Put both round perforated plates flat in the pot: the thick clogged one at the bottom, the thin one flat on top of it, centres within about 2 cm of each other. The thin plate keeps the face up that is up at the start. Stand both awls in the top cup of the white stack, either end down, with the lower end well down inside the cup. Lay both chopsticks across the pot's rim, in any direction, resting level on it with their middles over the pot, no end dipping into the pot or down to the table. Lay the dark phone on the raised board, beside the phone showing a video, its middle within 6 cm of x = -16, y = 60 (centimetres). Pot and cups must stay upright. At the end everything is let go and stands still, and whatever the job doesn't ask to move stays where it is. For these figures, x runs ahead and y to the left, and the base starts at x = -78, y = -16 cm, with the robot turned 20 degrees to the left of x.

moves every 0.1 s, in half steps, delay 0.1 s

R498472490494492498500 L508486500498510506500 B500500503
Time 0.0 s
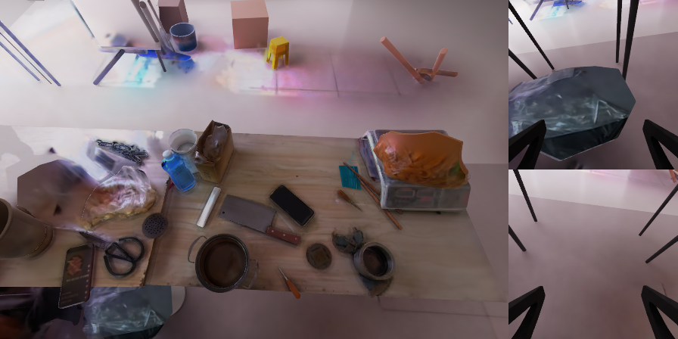C561 R537725200511554583599484497099e541701082 L400722204492550586599516500099e391700086

R496444478486482496500 L516474498496518512500
R504414480492480494500 L514460500498520516500
R512408480494480490500 L516452502500520518500
R502414476490478494500 L522450502500522516500
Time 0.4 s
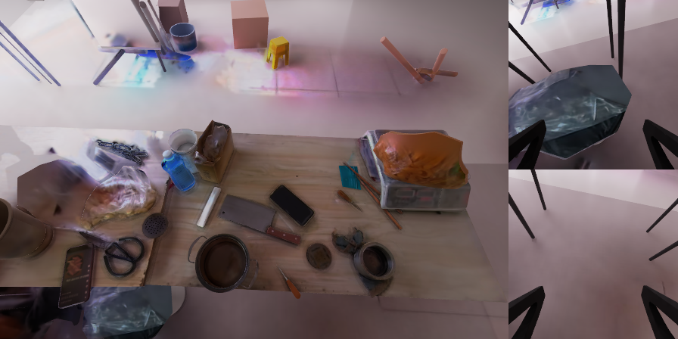C561 R535718196503563577598483510099e547699082 L402719203498554584597523488099e386699086

R502416478492480494500 L522450502500520514500
R512410482496480490500 L520450504500520516500
R510404486494478490500 L526450502500524518500
R514412490496482490500 L522454502500522514500
